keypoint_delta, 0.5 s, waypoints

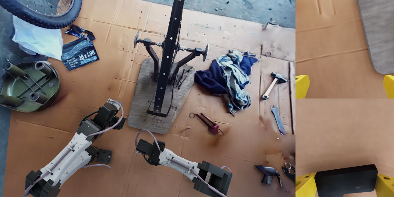R 48 1006 -45, 2 100 -1, 26 0 97, 62. L -174 905 144, 17 90 40, 91 1 -41, 86. Camera 1021, 0 97 25, 100 0 0

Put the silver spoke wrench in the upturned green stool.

R499495501494501483504500518 L506500504508500493504500505
